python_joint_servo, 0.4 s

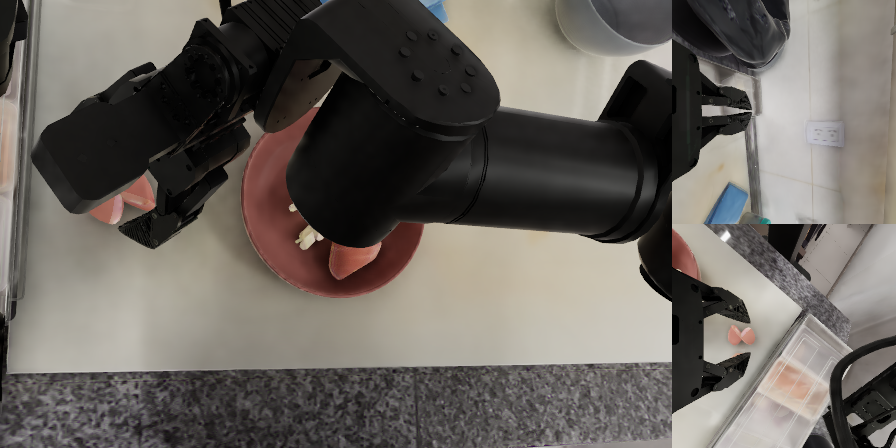R joints -52 -9 82 -103 20 53 74, 296 146 57, -14 30 -94, 84 55 4, 58. L joints 19 9 5 -138 8 40 -6, 487 231 188, 95 -13 -28, -14 -99 -2, 4. Camera 147 193 716, 17 -35 -92, -6 -94 34
right.servo_j([-0.901, -0.156, 1.433, -1.792, 0.348, 0.919, 1.286])
right.gripper.move(0.058)
left.servo_j([0.340, 0.157, 0.089, -2.402, 0.139, 0.690, -0.100])
left.gripper.move(0.004)

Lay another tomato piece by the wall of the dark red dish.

right.servo_j([-0.860, -0.153, 1.447, -1.722, 0.346, 0.858, 1.235])
right.gripper.move(0.059)
